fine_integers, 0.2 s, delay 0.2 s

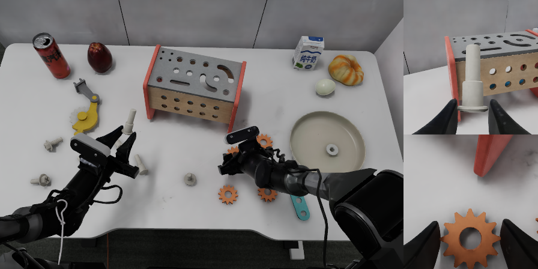R 318 -109 31, 53 25 -81, 40 -91 -1, 51. L 294 155 181, 89 -41 -22, -42 -91 -1, 25. Camera -2 -5 851, 41 -1 -91, 3 -100 3
31771,-10948,3108,-28022,-5866,-9059,5116,29435,15540,18100,22142,-4903,17739,2484

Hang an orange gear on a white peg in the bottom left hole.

31716,-8568,8397,-26769,-4359,-8339,948,26429,12962,16488,21746,-6606,16397,0
